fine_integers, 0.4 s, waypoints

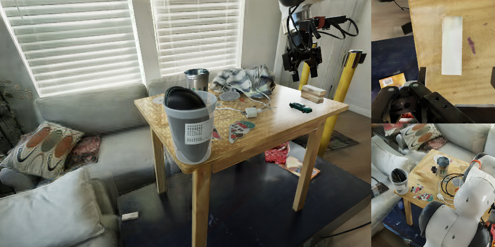R 430 -161 68, -38 12 -92, 37 93 -3, 75. Camera 163 590 284, 70 -53 -48, -63 -78 -7
43022,-16129,6845,-5268,-26790,-610,7522

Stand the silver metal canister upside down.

46610,-10357,11364,-8073,-27454,5919,8760
